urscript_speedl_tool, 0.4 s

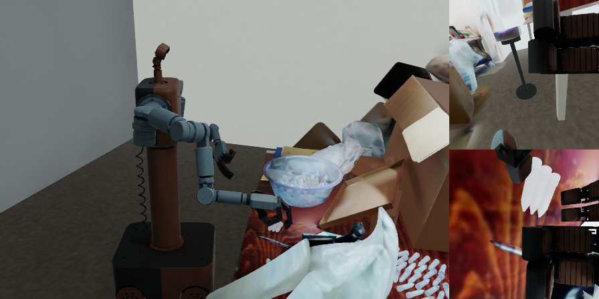R 191 848 1490, 2 100 -6, -86 5 51, 62, tips -74 -67 113, -88 -139 119, -65 -152 116, -14 -82 62, 6 -92 53. L 44 1003 2480, 82 47 33, 32 11 -94, 146, tips -81 47 121, -118 211 87, -92 222 82, -12 83 61, 8 92 53. Base. Camera 873, 0 34 94, 100 0 0

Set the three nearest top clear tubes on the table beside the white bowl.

speedl(in_tool([0.001, -0.004, -0.037, 0.01, 0.00, 0.00]), a=5) # right
rq_move(142) # right
set_thumb([0.000, 0.000, 0.000]) # right
set_index([0.000, 0.000, 0.000]) # right
set_middle([0.000, 0.000, 0.000]) # right
set_ring([0.000, 0.000, 0.000]) # right
set_little([0.000, 0.000, 0.000]) # right
speedl(in_tool([0.000, 0.000, 0.000, 0.00, 0.00, 0.00]), a=5) # left
rq_move(2) # left
set_thumb([0.000, 0.000, 0.000]) # left
set_index([0.000, 0.000, 0.000]) # left
set_middle([0.000, 0.000, 0.000]) # left
set_ring([0.000, 0.000, 0.000]) # left
set_little([0.000, 0.000, 0.000]) # left
set_base([0.000, 0.000, 0.000])
